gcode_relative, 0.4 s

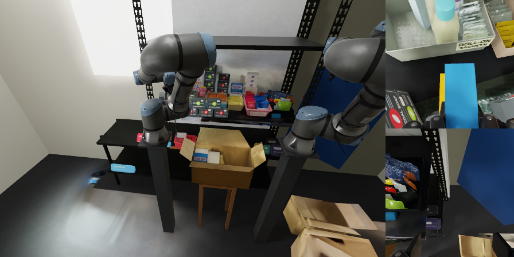R 258 -622 295, 46 2 -89, 0 -100 -2, 88. L 342 344 126, 40 -13 -91, -31 -95 0, 34. Camera -798 95 629, 83 9 -56, 10 -99 0

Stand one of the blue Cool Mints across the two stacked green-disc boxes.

T2 G91 G1 X-92.1 Y-75.3 Z13.4 A0.5 B0.0 C5.8 S0.0
